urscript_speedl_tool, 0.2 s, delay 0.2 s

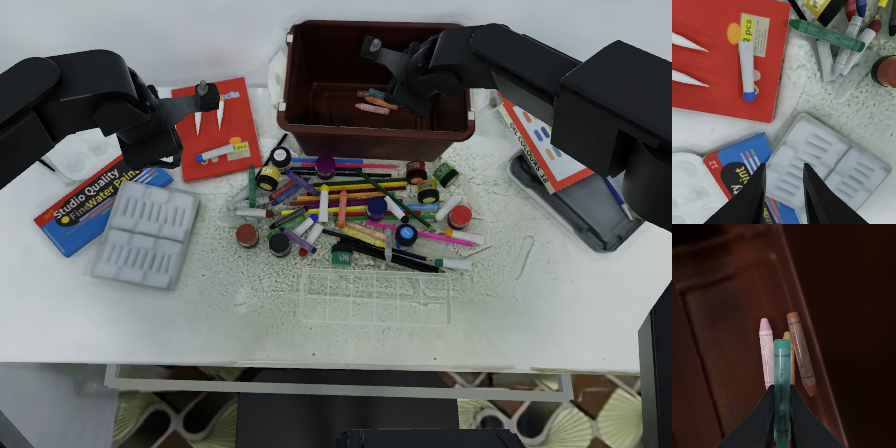R 100 681 468, -38 89 26, 33 -13 93, 9. L -233 610 319, 9 100 4, 39 0 -92, 25. Camera 731, 1 94 33, 100 -1 0

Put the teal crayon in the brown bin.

speedl(in_tool([-0.006, 0.000, 0.020, 0.00, 0.00, 0.00]), a=5) # right
rq_move(246) # right
speedl(in_tool([0.000, 0.000, 0.000, 0.00, 0.00, 0.00]), a=5) # left
rq_move(190) # left
